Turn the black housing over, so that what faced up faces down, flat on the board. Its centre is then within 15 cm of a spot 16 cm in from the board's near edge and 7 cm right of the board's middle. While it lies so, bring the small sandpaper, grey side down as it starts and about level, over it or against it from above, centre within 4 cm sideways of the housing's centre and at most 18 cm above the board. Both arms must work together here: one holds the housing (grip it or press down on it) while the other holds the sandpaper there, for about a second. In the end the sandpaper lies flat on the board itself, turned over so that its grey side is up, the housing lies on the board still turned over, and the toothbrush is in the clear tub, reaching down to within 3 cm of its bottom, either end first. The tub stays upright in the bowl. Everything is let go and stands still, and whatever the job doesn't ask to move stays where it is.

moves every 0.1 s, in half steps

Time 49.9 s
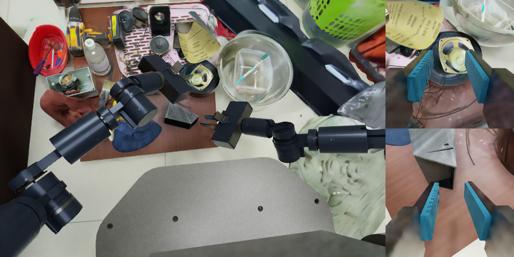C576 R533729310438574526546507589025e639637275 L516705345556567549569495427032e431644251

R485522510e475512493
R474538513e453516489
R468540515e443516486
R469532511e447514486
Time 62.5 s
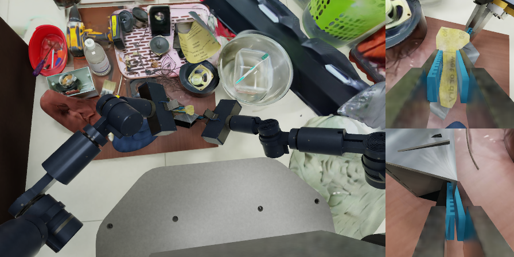C576 R526738314438574527547507588002e628641271 L513718315564574521531500405013e429654238

hold
L500500500498498500490e500500500
L494500501490490495490e496500500
L488502501481478490490e488500497
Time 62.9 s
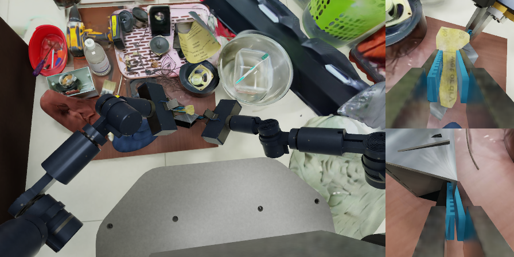C576 R526738314438574527547507588002e628641271 L513717315565573521537494407013e428654238

L484504502471468485490e484500496
L478504502464460480490e481500494
L473500505456454477490e479500494
L469500509454452475490e477500493
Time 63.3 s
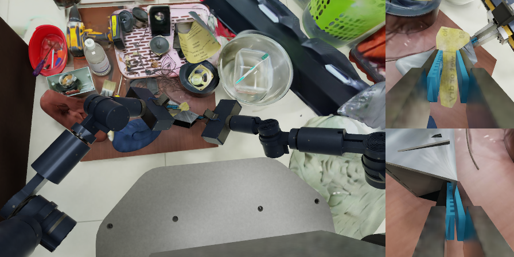C576 R526738314438574527547507588002e628641271 L508717316570568522560461430013e424654237

L467498510453448473490e473500491
L464494514451448471490e473500491
L462492516451450471490e475498493
L462490518453450471490e475498491
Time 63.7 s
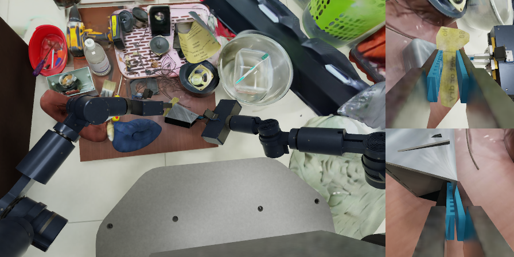C576 R526738314438574527547507588002e628641271 L500716319575561526566428478013e418653236

L464490520457454473490e477498491
L468492519462462476490e481498494
L472490515470468481490e485498494
L479492512477476485490e489500495
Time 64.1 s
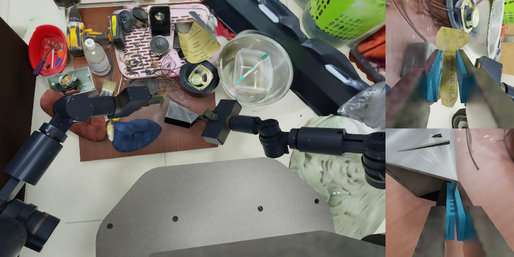C576 R526738314438574527547507588002e628641271 L493714323577555532554417515013e414653234

L487496507487488491490e494498499
L496498504496496496490e498498500
hold
hold
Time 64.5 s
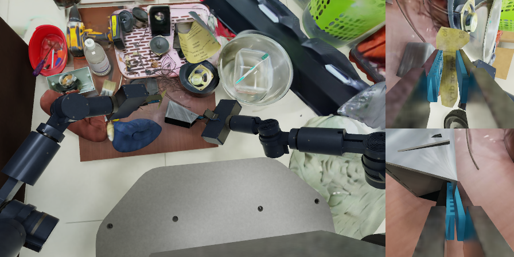C576 R526738314438574527547507588002e628641271 L493713324578554533550416520013e413653234

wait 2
L500502500496498500490e500500500
L502504500490492495490e500500500
L504506500483484490490e500502498
L504512502473478485490e504502498
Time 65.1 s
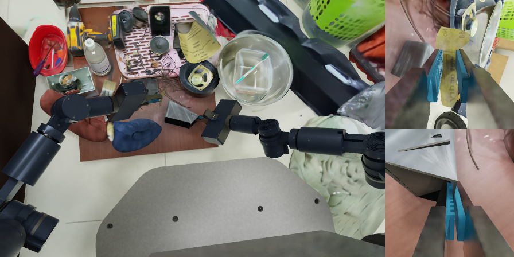C576 R526738314438574527547507588002e628641271 L493714324577553534543416533013e413653234

L502516502466472480490e506502501
L502518504460466476490e504502500
L501522506457464473490e506502501
L499524506453460473490e508502501
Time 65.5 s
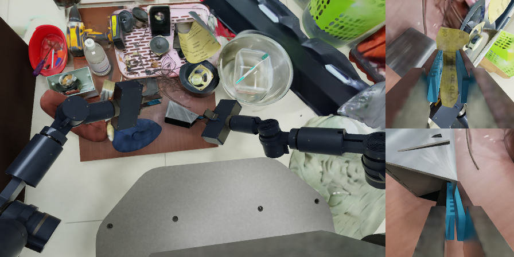C576 R526738314438574527547507588002e628641271 L492719325578550539514426566013e414653233

L497526506451458473490e504502498
L493530505451458471490e506502501
L491532505451458471490e508502499
L489532505453458473490e508502499
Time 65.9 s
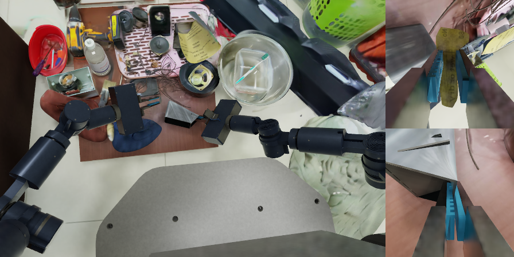C576 R526738314438574527547507588002e628641271 L491725327575548545475458587013e416654233

L487532505457460473490e506502499
L488530503460464476490e506502501
L488526503464468478490e504502500
L490522501472474483490e504500500
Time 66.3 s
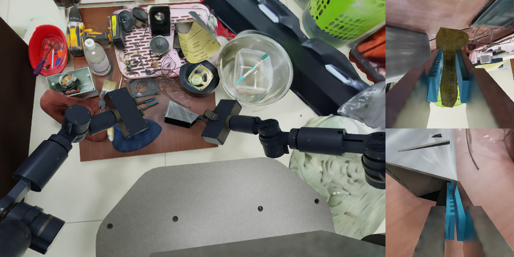C576 R526738314438574527547507588002e628641271 L488732327571549551447490584013e417654233

L494516499479482488490e502502498
L496510500489490493490e502500500
L500504500496496498490e500500500
hold
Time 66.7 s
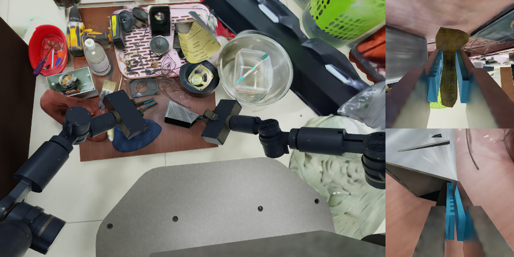C576 R526738314438574527547507588002e628641271 L487734327570550552441498581013e417654233

hold
hold
hold
R500500498500500500522 L500500500500500500514
R500498500500500500522 L500498500500500500508
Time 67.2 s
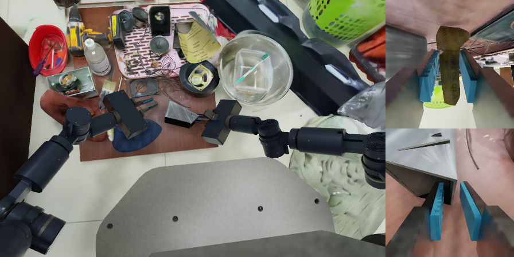C576 R526738314438574527547507588020e628641271 L487734327570550552441499581022e417654233

R500500500500500500507
hold
hold
hold
L496504498498500504500
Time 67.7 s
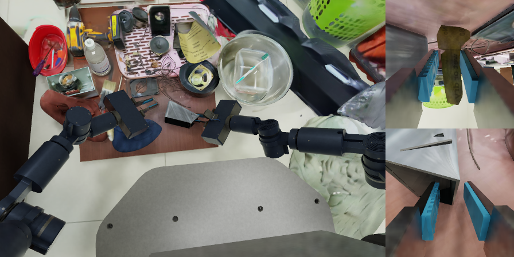C576 R526738314438574527547507588024e628641271 L487734327569550551441499581022e416654233

L492508495495500506500
L490510495495500508500
L492510495493500509500
L493510493495500510500
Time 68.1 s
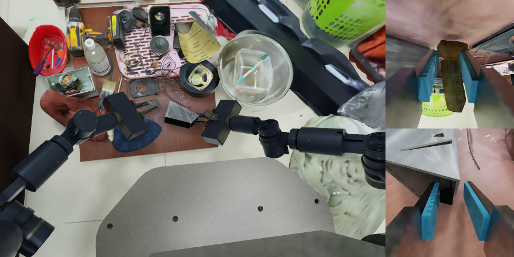C576 R526738314438574527547507588024e628641271 L486737325566557549440501580022e412653234

L490508495497502508500
L492508495497502506500
L496502500
L496502500498500504500
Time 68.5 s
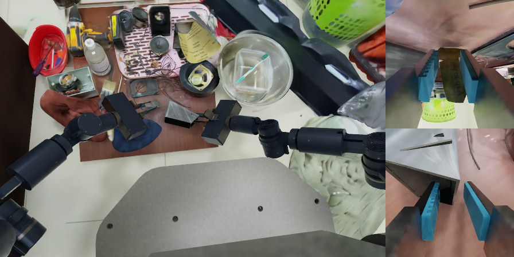C576 R526738314438574527547507588024e628641271 L485738324564560547441500581022e410651236

L494504497495500506500
L494504497497500506500
L496504498
L496504498500500504500e503504494
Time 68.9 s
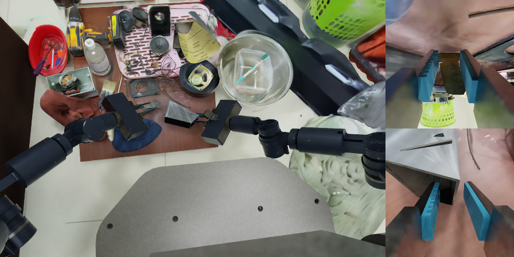C576 R526738314438574527547507588024e628641271 L484738324562563546440500580022e407649239

L496504498498500504500
L498504496498502504500
L498502498
L496502500498500504500e510512485
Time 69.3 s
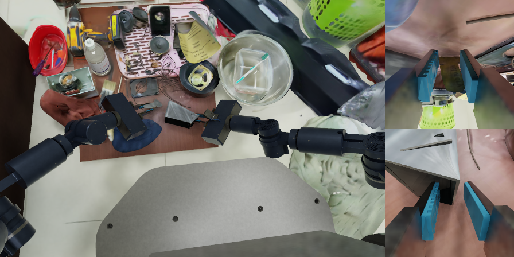C576 R526738314438574527547507588024e628641271 L482739324561565545440500580022e407649238

L496504498e512516481
L500504496
L500502498498500502500
L498502498498500504500
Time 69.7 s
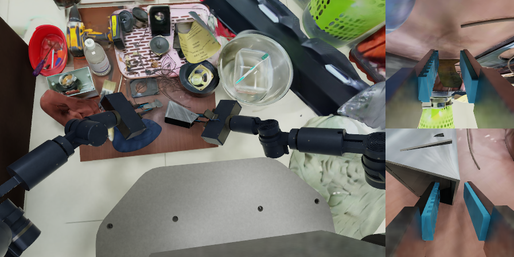C576 R526738314438574527547507588024e628641271 L482740324559567545440500580022e409650236

L496504498
L496504498500502504500e509510489
L498502498498500504500e511510489
hold
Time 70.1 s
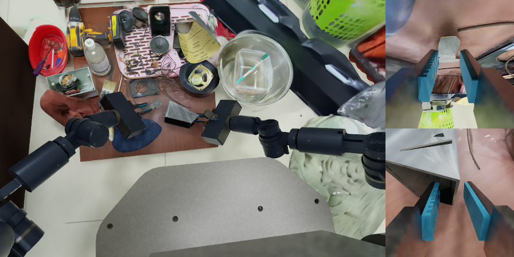C576 R526738314438574527547507588024e628641271 L481740324557569544440499580022e409651235

hold
hold
hold
hold
L504492498500500498500e501504494
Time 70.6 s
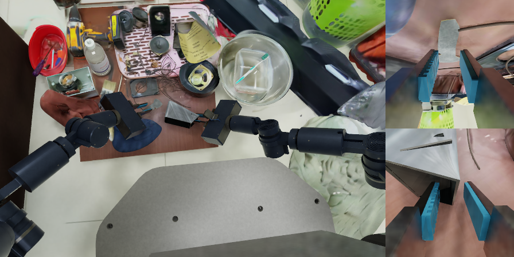C576 R526738314438574527547507588024e628641271 L481740323558569544440499580022e409652234

L515470494501502490500e501514474
L515444492506502485500e503524452
L501428492508500483500e503528434
L481430492509498487500e506528430
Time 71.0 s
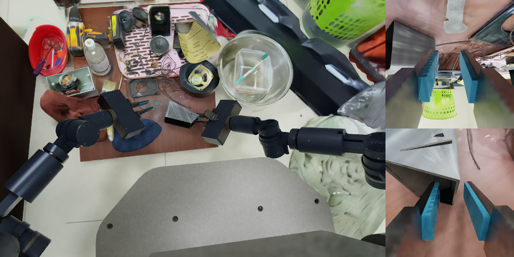C576 R526738314438574527547507588024e628641271 L482727322565560547441501581022e410656225

L469442493511498491500e507522438
L475466493509498495500e505512458
L490488497e502504484
hold
